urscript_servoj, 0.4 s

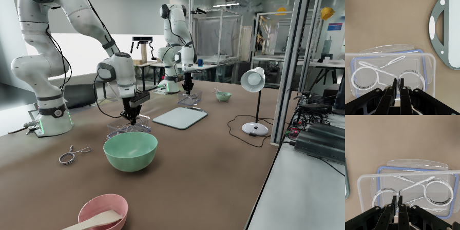R joints 11 4 21 -155 18 159 16, 345 -296 56, -4 13 -99, 0 -99 -13, 8. L joints -32 -7 -4 -169 -8 169 -26, 303 323 67, 9 -10 -99, -2 -99 10, 9. Camera 1078 -961 465, -55 76 -36, 81 58 -1
servoj([0.1875, 0.0666, 0.3726, -2.6989, 0.3092, 2.7767, 0.2830]) # right
rq_move(231) # right
servoj([-0.5594, -0.1148, -0.0664, -2.9425, -0.1452, 2.9540, -0.4503]) # left
rq_move(230) # left

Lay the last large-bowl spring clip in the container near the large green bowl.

servoj([0.1934, 0.0840, 0.3679, -2.6805, 0.2499, 2.7705, 0.3522]) # right
rq_move(197) # right
servoj([-0.5425, -0.0428, -0.0805, -2.9119, -0.1029, 2.9905, -0.4878]) # left
rq_move(197) # left
